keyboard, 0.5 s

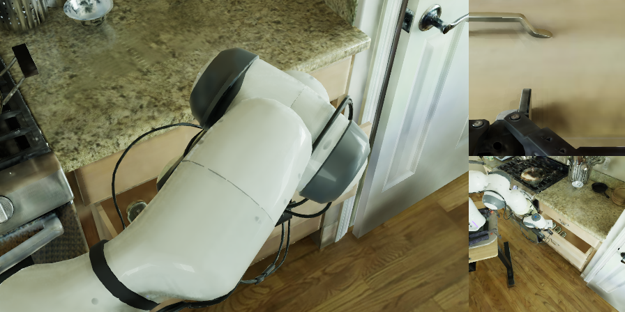R -25 1077 801, -20 92 33, -86 0 -52, 80. Camera 852, 0 74 67, 100 0 0

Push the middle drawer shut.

> a29 f2 w50 i5 j3 x1
